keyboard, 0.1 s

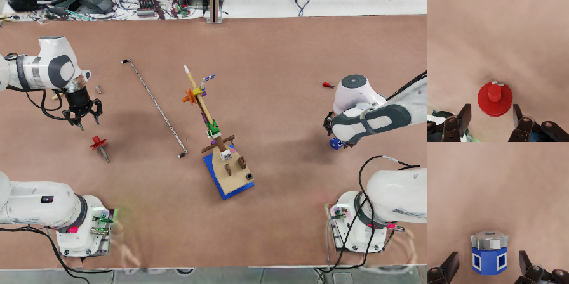R 515 1000 368, 24 95 -21, 54 -32 -78, 77. L -501 927 410, -1 89 -46, 76 31 57, 55. Camera 1042, -1 94 34, 100 1 0

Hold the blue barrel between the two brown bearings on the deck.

R> f1 x1 L> x1
